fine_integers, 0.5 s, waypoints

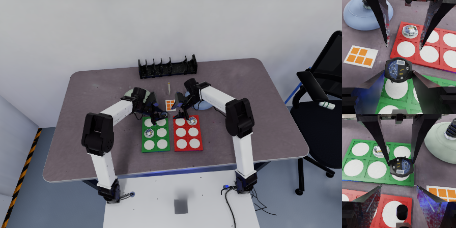R 385 -4 91, -7 70 -71, 100 9 -1, 60. L 383 61 89, 14 -69 -71, -98 -21 1, 46. Camera -169 34 919, 55 -2 -83, -6 -100 -1
38547,-414,9136,-16776,-18229,-6731,5996,38285,6104,8879,19623,-15843,8082,4579

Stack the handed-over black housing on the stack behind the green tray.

38613,-1504,9564,-16692,-18294,-6741,6128,40952,12668,9895,21319,-14206,8826,3270
